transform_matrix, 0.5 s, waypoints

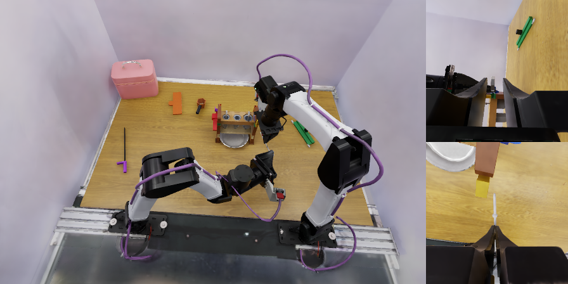R 309 -147 144, 19 4 -98, 25 -97 1, 2. L 234 -165 140, 56 -83 -3, -15 -6 -99, 26. Camera -171 36 843, 54 2 -84, 6 -100 2
right matrix: 0.951 0.246 0.185 0.309 0.243 -0.969 0.037 -0.147 0.189 0.010 -0.982 0.144; gripper: 0.002
left matrix: -0.814 -0.153 0.560 0.234 -0.558 -0.063 -0.828 -0.165 0.162 -0.986 -0.034 0.140; gripper: 0.026

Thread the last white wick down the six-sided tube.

right gripper: 0.000
left matrix: -0.811 -0.147 0.567 0.240 -0.565 -0.061 -0.823 -0.168 0.155 -0.987 -0.033 0.141; gripper: 0.025
